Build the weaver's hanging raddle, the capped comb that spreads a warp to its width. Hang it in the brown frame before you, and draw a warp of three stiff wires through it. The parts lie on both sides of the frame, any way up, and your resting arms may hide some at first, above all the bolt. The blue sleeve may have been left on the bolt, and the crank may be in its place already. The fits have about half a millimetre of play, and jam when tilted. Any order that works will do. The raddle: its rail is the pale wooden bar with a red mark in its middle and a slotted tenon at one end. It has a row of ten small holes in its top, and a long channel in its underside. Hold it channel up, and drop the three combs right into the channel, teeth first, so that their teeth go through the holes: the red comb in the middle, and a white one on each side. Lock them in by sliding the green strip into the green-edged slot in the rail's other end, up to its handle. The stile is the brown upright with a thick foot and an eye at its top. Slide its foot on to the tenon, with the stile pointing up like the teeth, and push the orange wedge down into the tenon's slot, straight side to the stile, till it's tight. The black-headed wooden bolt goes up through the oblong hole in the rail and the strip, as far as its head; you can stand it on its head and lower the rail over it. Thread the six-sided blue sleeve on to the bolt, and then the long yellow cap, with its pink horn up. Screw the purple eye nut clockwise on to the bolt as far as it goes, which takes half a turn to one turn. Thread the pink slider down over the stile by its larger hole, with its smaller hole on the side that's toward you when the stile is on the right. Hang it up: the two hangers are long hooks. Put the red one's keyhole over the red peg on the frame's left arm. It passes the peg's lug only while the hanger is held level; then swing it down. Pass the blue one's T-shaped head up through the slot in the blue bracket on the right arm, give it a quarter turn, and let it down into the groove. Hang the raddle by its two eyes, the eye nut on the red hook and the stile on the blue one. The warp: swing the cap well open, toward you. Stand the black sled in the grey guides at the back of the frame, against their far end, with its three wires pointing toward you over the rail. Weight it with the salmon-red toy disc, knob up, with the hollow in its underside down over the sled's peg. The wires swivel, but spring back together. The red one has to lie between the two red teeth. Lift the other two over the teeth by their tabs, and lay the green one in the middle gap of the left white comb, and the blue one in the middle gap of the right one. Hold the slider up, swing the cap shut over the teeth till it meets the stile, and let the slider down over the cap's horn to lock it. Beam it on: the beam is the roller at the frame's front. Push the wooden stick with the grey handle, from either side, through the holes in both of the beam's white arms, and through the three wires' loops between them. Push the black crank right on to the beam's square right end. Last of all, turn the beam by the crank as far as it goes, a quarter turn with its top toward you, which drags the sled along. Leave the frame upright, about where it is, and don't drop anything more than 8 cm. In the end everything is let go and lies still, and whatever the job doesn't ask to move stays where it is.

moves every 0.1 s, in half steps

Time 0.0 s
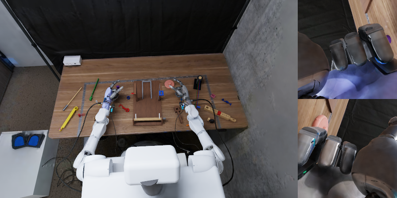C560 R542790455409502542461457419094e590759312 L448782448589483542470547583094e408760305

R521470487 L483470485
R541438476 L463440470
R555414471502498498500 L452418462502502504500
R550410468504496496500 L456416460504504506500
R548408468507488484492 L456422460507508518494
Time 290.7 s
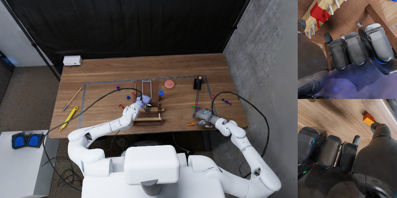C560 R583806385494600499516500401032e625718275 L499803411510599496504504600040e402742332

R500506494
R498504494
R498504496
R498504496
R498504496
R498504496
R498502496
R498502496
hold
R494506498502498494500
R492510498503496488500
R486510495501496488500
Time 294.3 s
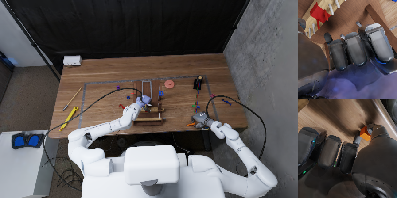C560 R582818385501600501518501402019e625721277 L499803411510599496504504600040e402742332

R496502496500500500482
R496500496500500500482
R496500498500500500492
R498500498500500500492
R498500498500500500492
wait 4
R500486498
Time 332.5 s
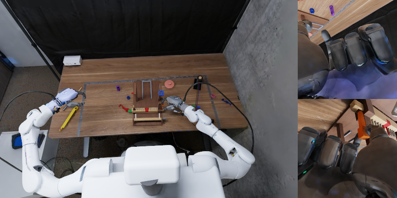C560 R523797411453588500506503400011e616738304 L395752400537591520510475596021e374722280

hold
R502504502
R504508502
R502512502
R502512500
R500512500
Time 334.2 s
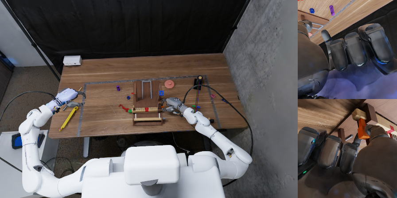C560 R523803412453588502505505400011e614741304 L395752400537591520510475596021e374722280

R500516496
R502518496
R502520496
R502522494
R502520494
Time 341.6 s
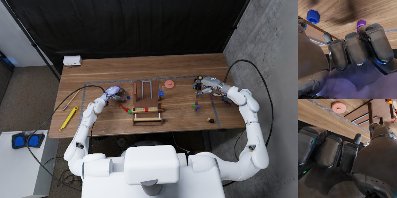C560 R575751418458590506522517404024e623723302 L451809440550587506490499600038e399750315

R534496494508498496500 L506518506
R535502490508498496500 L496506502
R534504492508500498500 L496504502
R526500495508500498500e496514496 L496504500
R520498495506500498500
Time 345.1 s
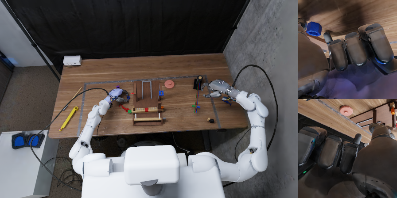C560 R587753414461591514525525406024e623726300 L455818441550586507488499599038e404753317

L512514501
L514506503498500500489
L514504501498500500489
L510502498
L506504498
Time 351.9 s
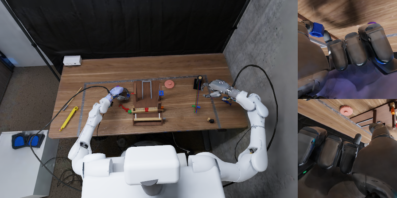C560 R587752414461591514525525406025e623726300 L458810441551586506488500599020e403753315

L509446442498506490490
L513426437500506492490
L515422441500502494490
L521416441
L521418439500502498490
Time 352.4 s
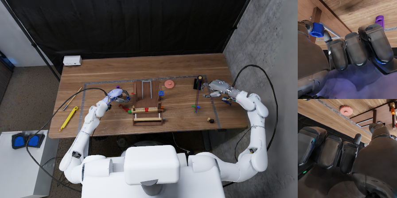C560 R587752414461591514525525406025e623726300 L460793425555583503490503599020e395752301

L527422435
L529428433
L531464447504500502490
L526494467504500504490
L519512477
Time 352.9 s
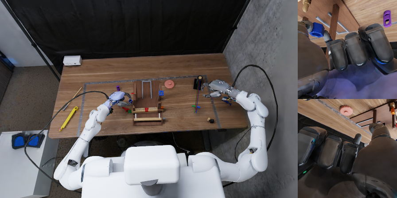C560 R587752414461591514525525406025e623726300 L466783414554584505490501599020e392750291

L517512481502502504490
L513510485
L513508485
L513508487
L513510487500500502490
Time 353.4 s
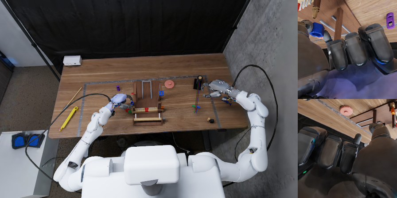C560 R587752414461591514525525406025e623726300 L468785410552585505490500600020e392750289

L513508489
L508506492
L504504496
L504502498
hold
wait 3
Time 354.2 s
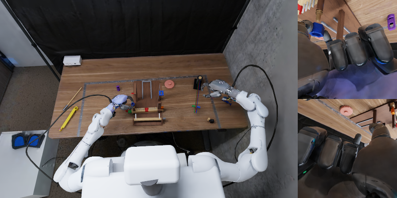C560 R587752414461591514525525406025e623726300 L470786409552585505490500600020e392751288

hold
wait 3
L500510500502500502490
L500520500
L502526496
L500524496
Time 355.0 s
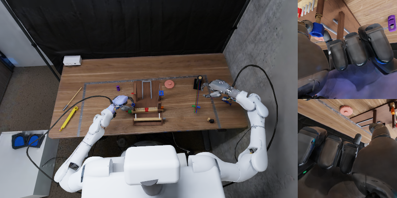C560 R587752414461591514525525406025e623726300 L470789409551586506490498600020e393751288

L500520498
L498518500
L500518498
L500518498
L500514498
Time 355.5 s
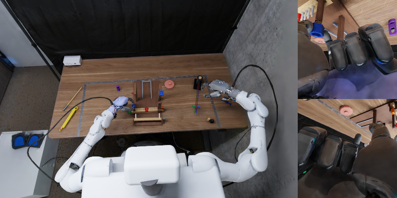C560 R587752414461591514525525406025e623726300 L470792409551586506490498600020e393752287

L498510498
L498504500
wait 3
L500506498
L500510500
L500514500
L500514500
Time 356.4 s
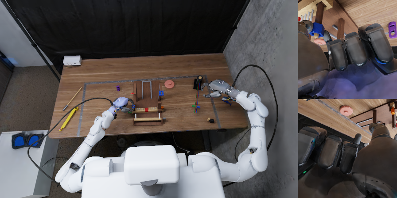C560 R587752414461591514525525406025e623726300 L470795409551586506490499600020e394752287

L500512500
L500510500
L500506500
hold
hold
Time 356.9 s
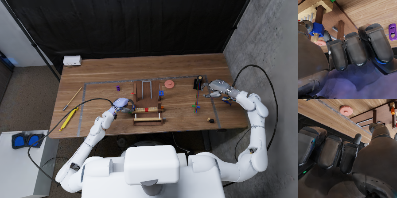C560 R587752414461591514525525406025e623726300 L470797409551586506490499600020e394752287

hold
L500510500500500504490
L500520500
L500524500500500504490
L500524500
L500514500
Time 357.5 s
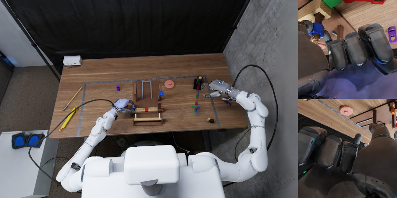C560 R587752414461591514525525406025e623726300 L470801409549587506491498600020e395753288

L500514500
L500514500
L500514498
L500510500
L500512500
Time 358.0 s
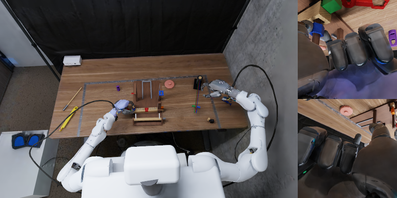C560 R587752414461591514525525406025e623726300 L470804409549587506490498600020e395754288

L500512500
L500512500
L500508500
hold
hold
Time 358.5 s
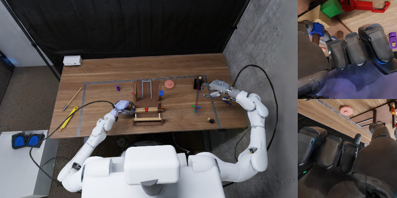C560 R587752414461591514525525406025e623726300 L470806409549587506490498600020e396754288

hold
L500500500500500500514
L500500500500500500508
L500500500500500500505
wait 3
L496500498500500500510
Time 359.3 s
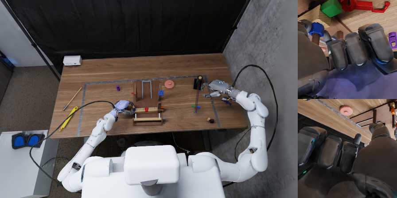C560 R587752414461591514525525406025e623726300 L470806409549587506490498600024e396754288

L494500498500500500510
L494500498500498500505
L494500500
L496500500
L496498502
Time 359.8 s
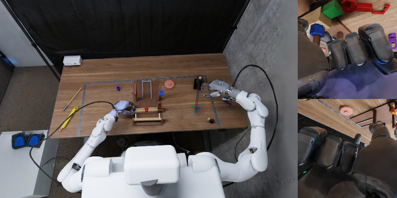C560 R587752414461591514525525406025e623726300 L470806409549587506490498599032e395754287

L496498502
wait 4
L490482498
L482464497
L461460514494494500500
L445468527488486497500
L434482539486482499500
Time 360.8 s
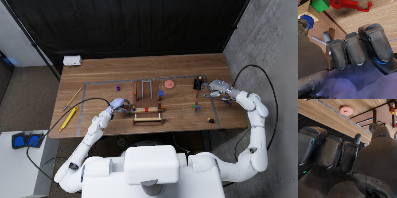C560 R587752414461591514525525406025e623726300 L461800411549587503484505599032e393751288

L436494543484482501500
L440502541484482501500
L440504541486482505500
L438506539484484507500
L440508537484484507500
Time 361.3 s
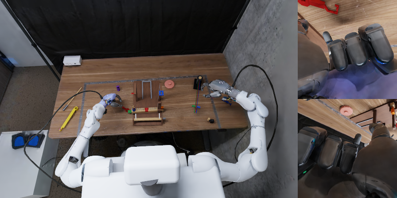C560 R587752414461591514525525406025e623726300 L446801420546589498470517594032e392750295

L438510535486484509505
L436512531485484513505
L439510529485484513500
L441510527485486513500
L437514525485486517500
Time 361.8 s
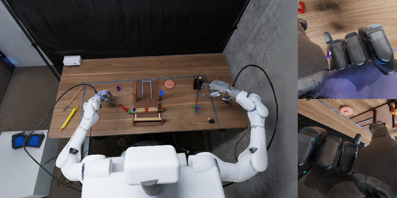C560 R587752414461591514525525406025e623726300 L428803428535593492453525585036e392747307

L443512521487486515500
L445512519487486515500
L439514519487486519500
L449512516489488517500
L449514512487488519500
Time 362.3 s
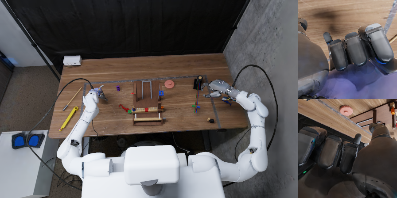C560 R587752414461591514525525406025e623726300 L413806432521597486439525575036e393743317

L441516511485486521500
L457510510489490515500
L456512508489490517505
L442514505487486523505
L460510504491490518500
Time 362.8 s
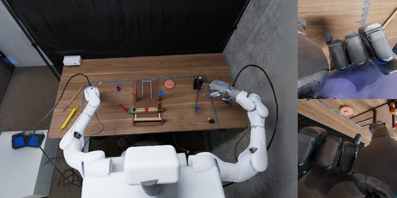C560 R587752414461591514525525406025e623726300 L398808435506597478427519565040e395740327

L458512500489490517500
L444514499485486523500e516476545
L458508502489490515500e510478537
L456508496489492517500
L442510491485488523500
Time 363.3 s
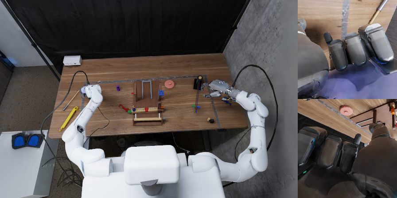C560 R587752414461591514525525406025e623726300 L387809434494595470419513557040e398736334

L458508494489490517500
L456504490487490517500
L441504481483486523500
L457502488487490515500
L459502482485492513500e515478529
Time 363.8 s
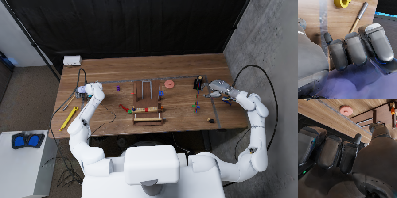C560 R587752414461591514525525406025e623726300 L374811431482588456412505547040e405733342

L455498478483492515500e519476531
L453494480483492517500
L473498487490496510500
L481496487490498506500
L479496485490498506500
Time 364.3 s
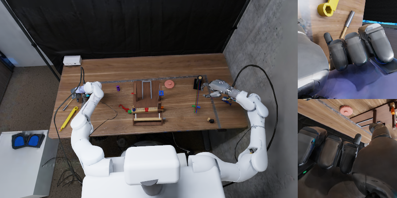C560 R587752414461591514525525406025e623726300 L366810427477581446409502542040e409730347

L481494487490498506500
L485496489492498506500
L488496491494498504500
L488496491494498504500
L490496492492500504500
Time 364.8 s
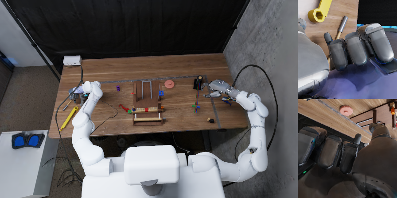C560 R587752414461591514525525406025e623726300 L362809424475577441408501540040e411728349

L490496494492500504500
L490498494494500504500
L494498498e500488508
Le498490506
L492490504
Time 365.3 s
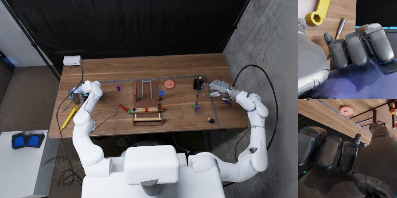C560 R587752414461591514525525406025e623726300 L361809423474574438408502540040e412727351

L498496500
hold
hold
hold
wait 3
L494512492
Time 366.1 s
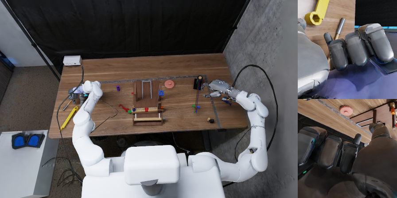C560 R587752414461591514525525406025e623726300 L360809423473574438409501540040e412727351

L491522482
L493522482
L497520486
L496518490
L495518486500498498500
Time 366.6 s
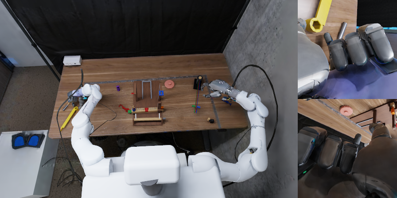C560 R587752414461591514525525406025e623726300 L358813419473574438408501540040e410729348

L499514488
L498512490
L498514492
L496514492
L498510496500500498490e496494502
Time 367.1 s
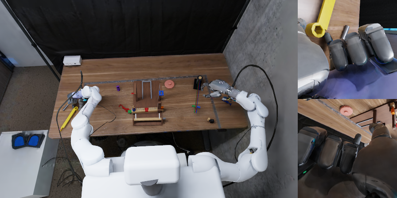C560 R587752414461591514525525406025e623726300 L358817417475574438408502540039e409730347

L500508500500500498490e502490506
L498498506
hold
hold
L504502502
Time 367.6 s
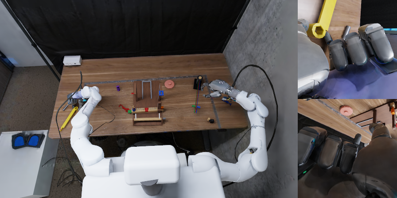C560 R587752414461591514525525406025e623726300 L357817417474574438408502540033e409729348

hold
hold
L500500500500500500467
L500500500500500500467
L500500500500500500479
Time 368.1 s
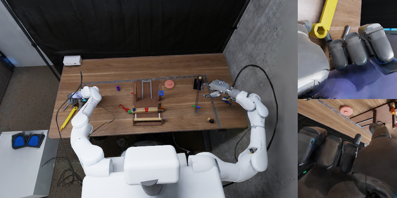C560 R587752414461591514525525406025e623726300 L357817417474574438408502540023e409729348

L500500500500500500479
L500500500500500500479
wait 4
L500484500
L500470500
L500462504
L502462504
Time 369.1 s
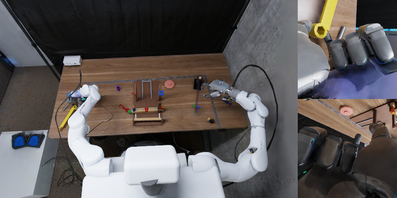C560 R587752414461591514525525406025e623726300 L357811417475574438408502540023e405727347

L502478502
L500492502
hold
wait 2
L505480520500512498490
L512462543500524496490
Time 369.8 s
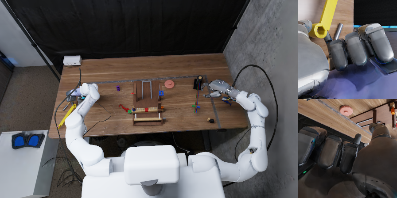C560 R587752414461591514525525406025e623726300 L358808419472574439411503545023e402724346

L513454553502526496490
L522454551500526494490
L524452549500528492490
L522454545502524494490
L528454541502526494490e476460497
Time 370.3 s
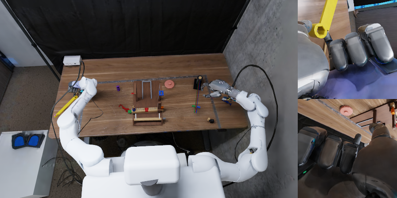C560 R587752414461591514525525406025e623726300 L363797431463576447423507564023e395717344

L536452542500530492490e476456497
L528454537500526496490
L536460532500524494490
L542456532500528492490
L536456532502526494490
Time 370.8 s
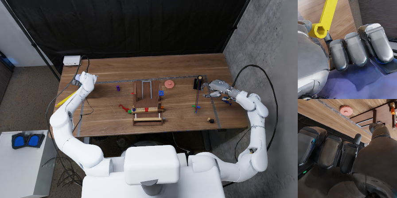C560 R587752414461591514525525406025e623726300 L371787438456578455439511579023e391710343

L541454530502524494490
L549456526500526492490
L545454528502526492490
L545454524502526492490e488468495
L551454523502526492490e488468495
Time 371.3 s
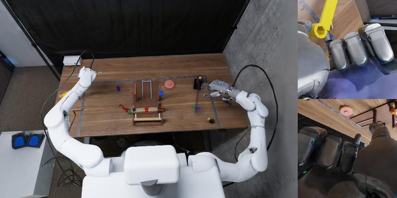C560 R587752414461591514525525406025e623726300 L383776445452582467461514591023e387703341

L547458520502524494490
L549464514500526494490
L553460515500526492490
L553456517502524492490
L553456515504524492490
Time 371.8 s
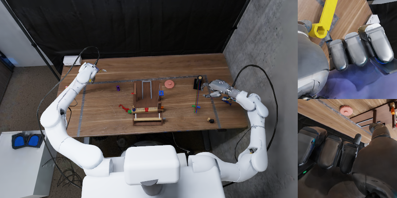C560 R587752414461591514525525406025e623726300 L397767449451585479483515597023e386699341

L558458511502526492490
L556460509502526492490
L556460509504524492490
L560462505504526492490
L558464505502524492490
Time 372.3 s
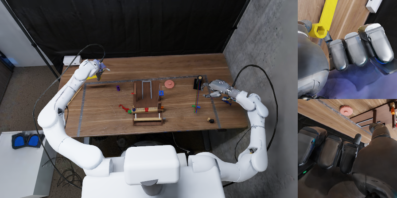C560 R587752414461591514525525406025e623726300 L411759450454588491507514599023e385695340

L558464503502524492490
L562462501504526492490
L560464499504526492490
L562466497504526492490
L564466495504526490490
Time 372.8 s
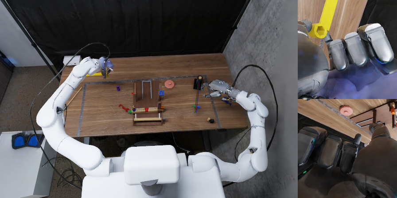C560 R587752414461591514525525406025e623726300 L426751449459591503530510595023e385693341

L564468493504524490490
L565470491504524492490
L569470487504528492490
L565472487504526492490
L561474485504524492490
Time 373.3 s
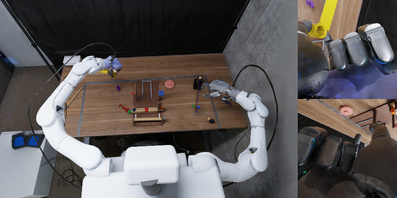C560 R587752414461591514525525406025e623726300 L442745446468594514550505586023e386691342

L567476481504526492490
L565476481504526492490
L563478477506526492490
L563480473506526492490e504512502
L557482473506524494490e504512504
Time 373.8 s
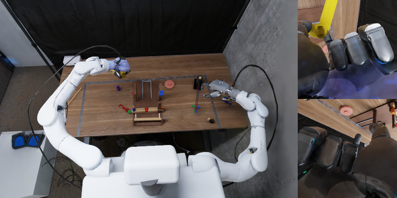C560 R587752414461591514525525406025e623726300 L457741440478595524569498573023e387692343

R478494497510492500500 L559486471506526492490
R454490492520486501500 L564486465506528492490
R450490490520486503500 L558492465504526494490
R444490489518484503500 L554494463506526494490
R434486491520480503500 L554496457508526494490
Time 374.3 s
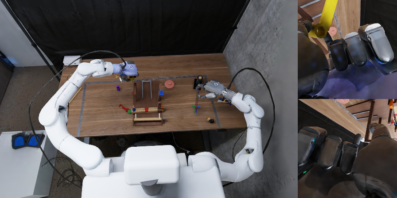C560 R576750412458588523535539415025e620731301 L472739432490594533583490555023e387693343

R434490491518480503500 L550498456506524494490
R434494491512480505505 L544500456506524496490
R428494491510480504505 L542504452506524496490
R424498490510480502500 L545504446506526496490
R450500494506486500500 L526504467504516498490
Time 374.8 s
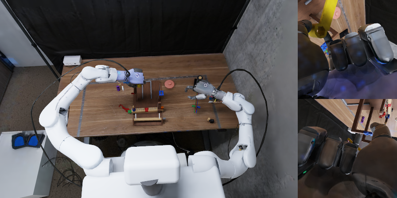C560 R559749409452584524547548426029e617736307 L483740420500592539592485536023e387695342

R452498496502486502500e497494524 L524506465504514498490
R438500495502482502500 L528510451506520498490
R426504488502478500500 L535514436508526496490
R452504494502486500500 L522508461504516498490
R454504494500486500500 L516512457504516500490
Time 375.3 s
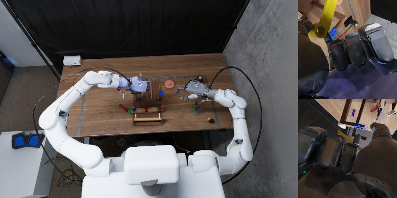C560 R546749408448584518557550434029e615736314 L489743410508590543596482520023e386698340

R440504493498480502500 L521516445508520500490
R426504490496476502500 L523522429508524500490e491526484
R452504496498486500500e492490534 L516514453504516500490e496522490
R452504494498486500506e492488534 L510514454504514500490
R440508491494480498506 L509522446508518500490
